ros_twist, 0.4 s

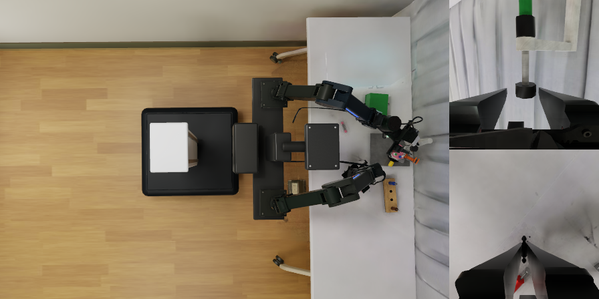R 343 -109 42, -5 4 -100, 74 67 -1, 7. L 543 3 287, 81 -56 -17, 57 82 0, 47. Camera -266 -50 1983, 2 2 -100, 100 1 2

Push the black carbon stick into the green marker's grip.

right_twist: {linear: {x: 0.001, y: -0.001, z: 0.000}, angular: {x: 0.00, y: 0.00, z: 0.00}}
right_gripper: {position: 0.000}
left_twist: {linear: {x: 0.001, y: 0.001, z: 0.000}, angular: {x: -0.01, y: -0.01, z: 0.00}}
left_gripper: {position: 0.016}
